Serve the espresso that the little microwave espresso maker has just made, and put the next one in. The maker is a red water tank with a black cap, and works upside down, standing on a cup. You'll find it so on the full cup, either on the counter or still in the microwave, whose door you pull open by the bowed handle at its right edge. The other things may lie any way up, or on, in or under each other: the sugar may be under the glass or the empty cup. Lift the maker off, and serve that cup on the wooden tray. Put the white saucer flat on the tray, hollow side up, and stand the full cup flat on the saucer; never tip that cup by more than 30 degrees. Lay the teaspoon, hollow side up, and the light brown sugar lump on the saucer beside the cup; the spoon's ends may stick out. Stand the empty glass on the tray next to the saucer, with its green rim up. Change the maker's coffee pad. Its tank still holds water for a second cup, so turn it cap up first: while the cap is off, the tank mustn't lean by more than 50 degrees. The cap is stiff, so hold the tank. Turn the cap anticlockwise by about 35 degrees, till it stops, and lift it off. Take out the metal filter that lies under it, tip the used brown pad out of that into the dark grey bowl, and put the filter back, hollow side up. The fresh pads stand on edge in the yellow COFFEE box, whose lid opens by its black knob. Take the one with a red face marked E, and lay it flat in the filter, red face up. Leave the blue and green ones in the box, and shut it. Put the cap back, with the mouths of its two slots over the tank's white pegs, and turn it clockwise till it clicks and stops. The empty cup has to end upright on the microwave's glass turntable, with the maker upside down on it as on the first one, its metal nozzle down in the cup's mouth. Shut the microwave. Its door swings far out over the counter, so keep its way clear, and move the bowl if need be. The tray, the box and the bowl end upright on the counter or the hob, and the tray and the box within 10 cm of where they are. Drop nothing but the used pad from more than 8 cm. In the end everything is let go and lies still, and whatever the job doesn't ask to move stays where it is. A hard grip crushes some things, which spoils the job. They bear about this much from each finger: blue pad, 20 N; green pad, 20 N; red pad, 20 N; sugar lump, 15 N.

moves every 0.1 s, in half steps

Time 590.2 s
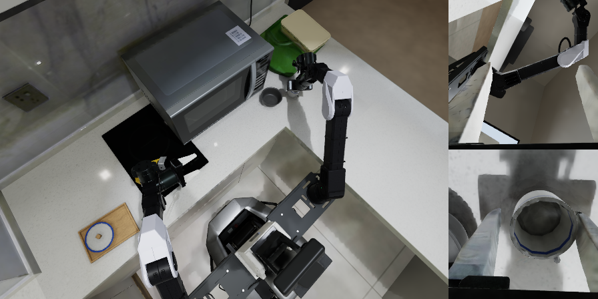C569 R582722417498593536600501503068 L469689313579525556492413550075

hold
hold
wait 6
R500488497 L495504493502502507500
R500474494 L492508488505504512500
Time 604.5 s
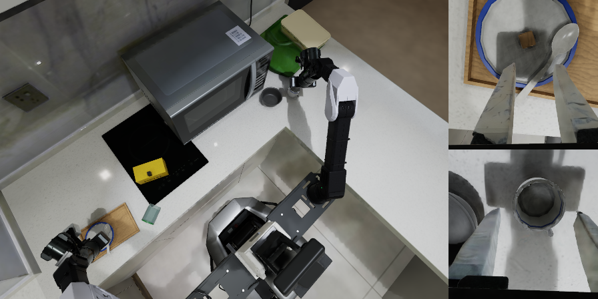C569 R582713415498594535600501503068 L376715245474593527570499572033

L492494503502466507500
L495494503503468505500
L493500502502472504500
L493506502502476504500
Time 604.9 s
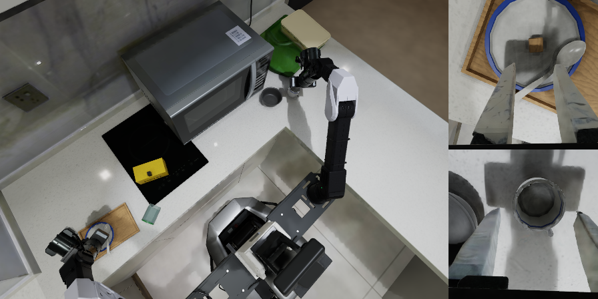C569 R582713415498594535600501503068 L374714245465591521551499586033

L493508505502482504500
L497506503500492503500
hold
hold
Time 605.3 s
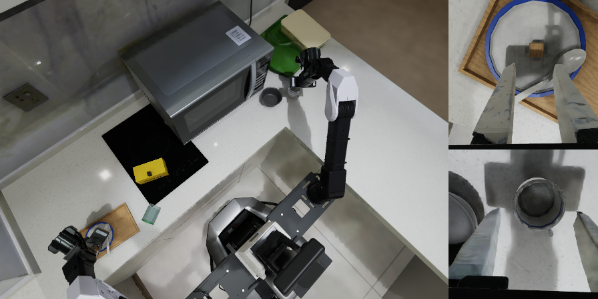C569 R582713415498594535600501503068 L373715246463591520546499589033

hold
hold
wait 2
L495510503
L489520506
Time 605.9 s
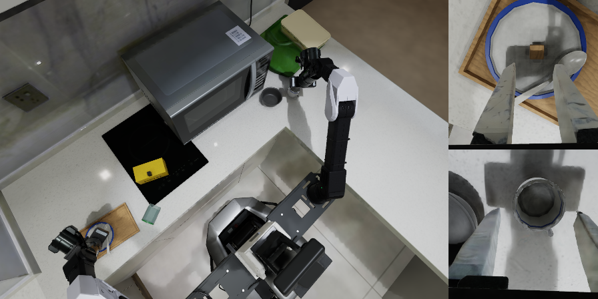C569 R582713415498594535600501503068 L373716246462591520546500589033

L493518505
L493516505
L489512506500498500500
L489512506
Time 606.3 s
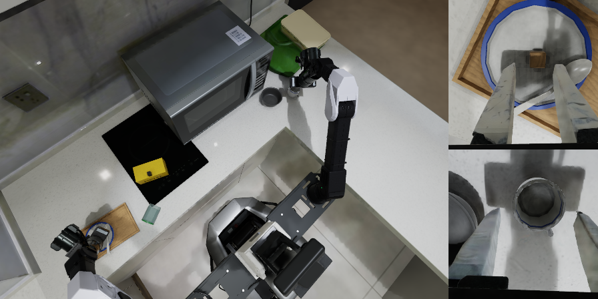C569 R582713415498594535600501503068 L372720247463591519545500589033

L492514506
L492514506
L489512506
L490512505
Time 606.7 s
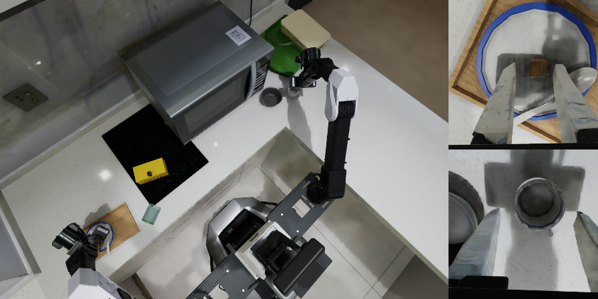C569 R582713415498594535600501503068 L370723248463591519545500589033

L495506503
L496500502500500500495
L496498502501498501495
L496498502501500501495
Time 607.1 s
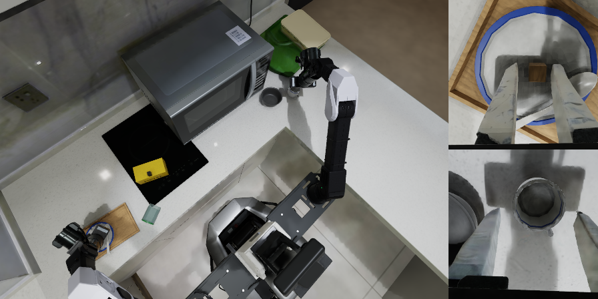C569 R582713415498594535600501503068 L370723248463591519545499590029

L497498500500500500495
L500500500500500500495
L500500500500500500495
L500500500500500500495
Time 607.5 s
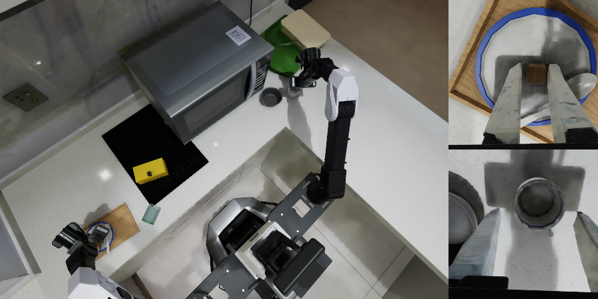C569 R582713415498594535600501503068 L370723248463591519545499590022

L500500500500500500495
L500500500500500500495
L500500500500500500495
L500500500500500500495
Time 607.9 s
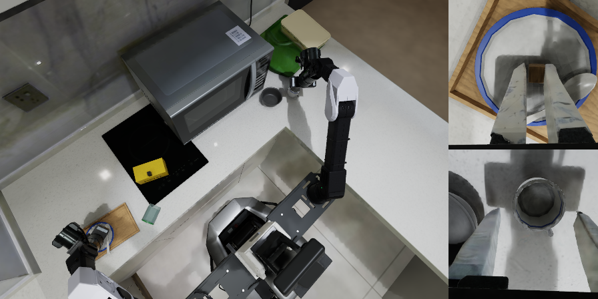C569 R582713415498594535600501503068 L370723248463591519545499590016

L500500500500500500495
L500500500500500500495
L500500500500500500495
hold
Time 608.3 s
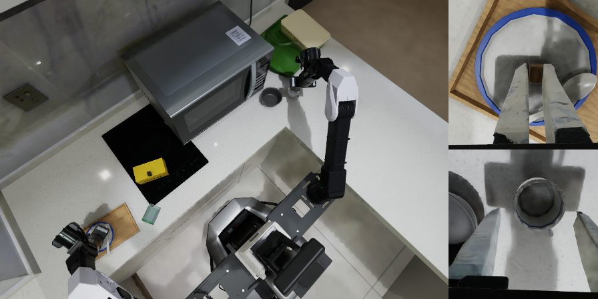C569 R582713415498594535600501503068 L370723248463591519545499590014

L500500500500500500508
hold
hold
hold
L500474500
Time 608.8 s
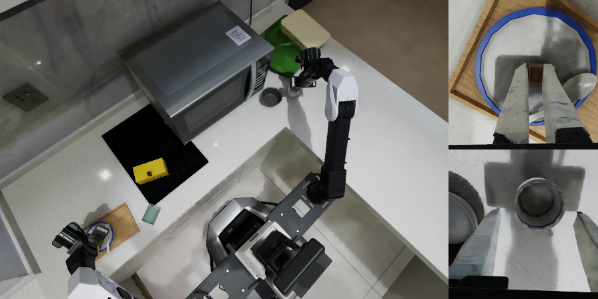C569 R582713415498594535600501503068 L370723248463591519545500590014

L500450500
L498456509501512501500
L497472516502526504500
L501492508501518501500
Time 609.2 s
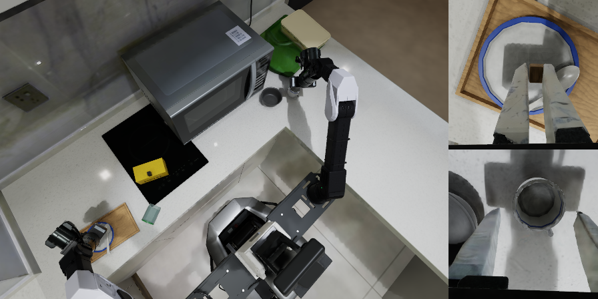C569 R582713415498594535600501503068 L370717250464591522554500584014

hold
hold
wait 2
L488500508
L477502517
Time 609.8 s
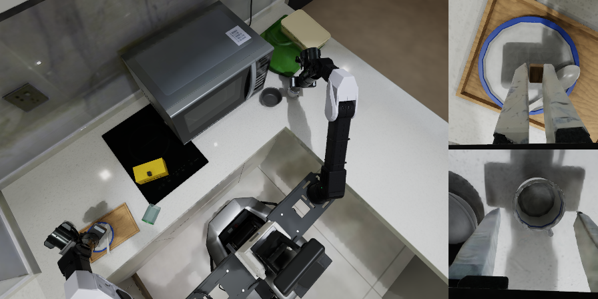C569 R582713415498594535600501503068 L369717251465591523555500584014

L469506523
L470508522
L477506517
L486510509
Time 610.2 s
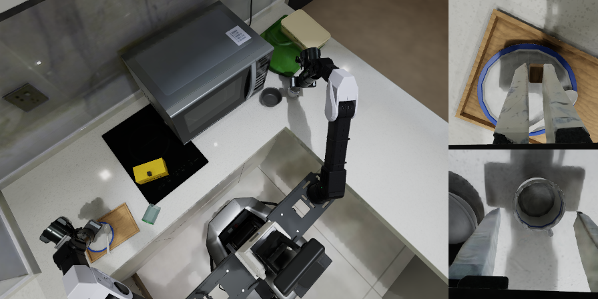C569 R582713415498594535600501503068 L364718254465591523555500584014

L496514504
L499516501
L500518500
L500518500
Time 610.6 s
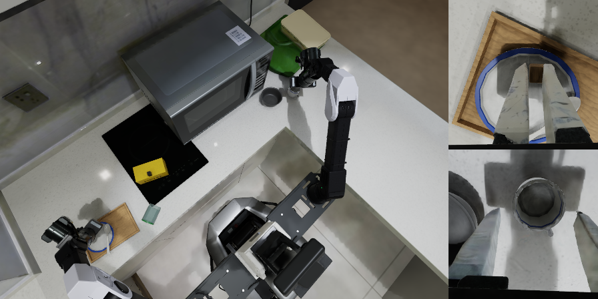C569 R582713415498594535600501503068 L364721254465591523555500584014

L501518501
L501516501
L501510501500500500514
L501506501499500501509
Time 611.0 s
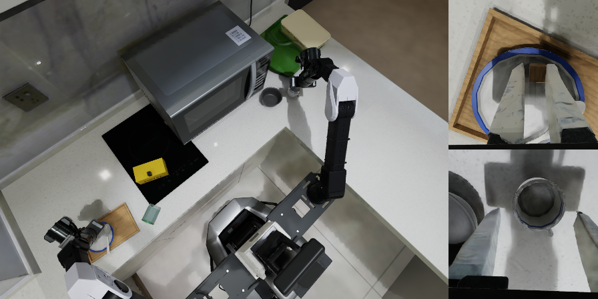C569 R582713415498594535600501503068 L364723254465591523555500584022

hold
hold
hold
hold
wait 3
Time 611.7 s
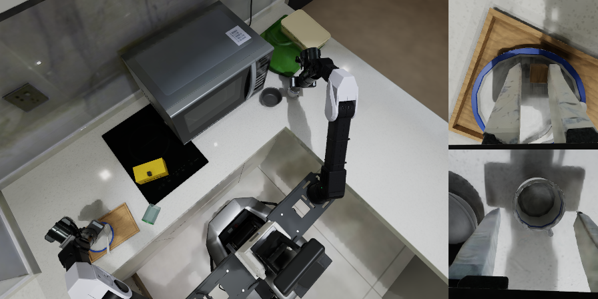C569 R582713415498594535600501503068 L364723254464591523555500584024

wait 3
L507474495
L514448491
L521440492509512502500
L522446496517524505500
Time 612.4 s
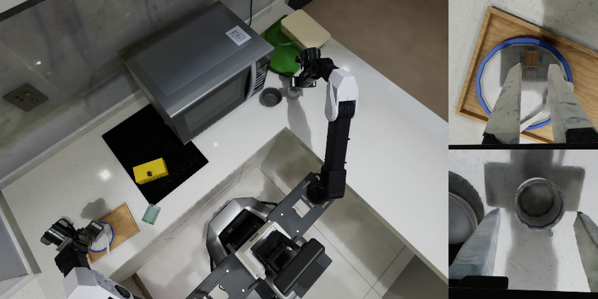C569 R582713415498594535600501503068 L367715254465589528560498580024

L532468491520530502507
L535484488520532502507
L543494490518532500513
L548498491517532502509
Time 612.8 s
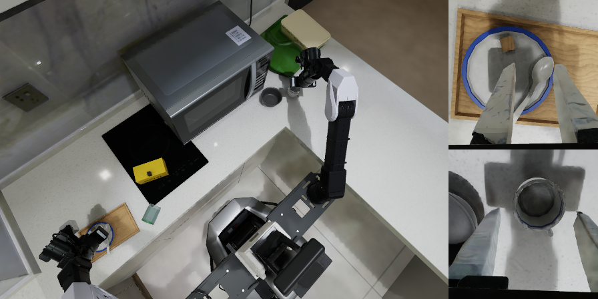C569 R582713415498594535600501503068 L375712254473584548578490562036

L551500494520532504513
L552502495521532503509
L555506492520532502512
L553506494520530502508
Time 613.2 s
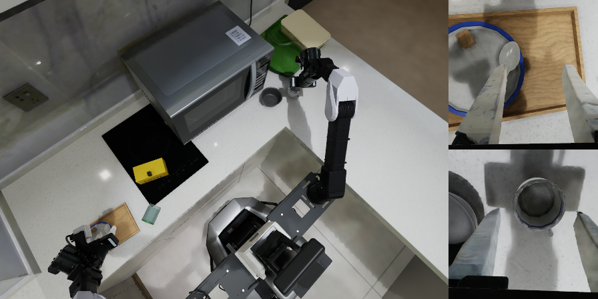C569 R582713415498594535600501503068 L386713254485575565591484539051

L555506495520530504513
L556508496522532506509
L558510495521532503518
L556510496521530503514
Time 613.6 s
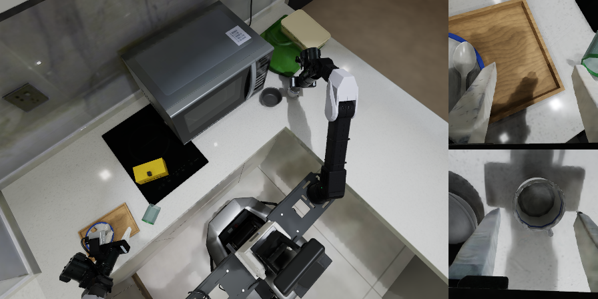C569 R582713415498594535600501503068 L397714254500563578598484513070

L555510498522530506507
L557512499522530506500
L554516502521530503500
L553518507521530503500
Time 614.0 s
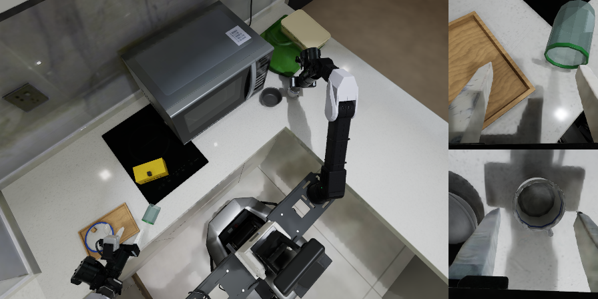C569 R582713415498594535600501503068 L408715255515549586599490488074

L531512504511518502500
L527512508510516501500
L528508514516520503500
L531512514516520503500
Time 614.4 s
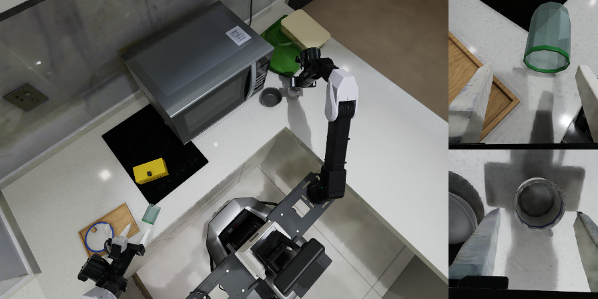C569 R582713415498594535600501503068 L414717257525541587597495475074

L517510507507510501500
L510508509506506500500
L509506511507508501500
L512508511506508500500
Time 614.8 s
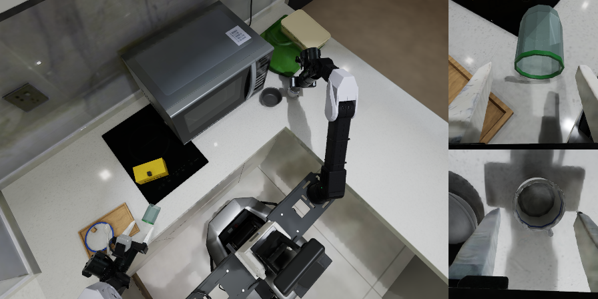C569 R582713415498594535600501503068 L416718259530538588595497469074

L511506512504508501500
L509504514506508502500
L509506514507508501500
L506504511507506501500
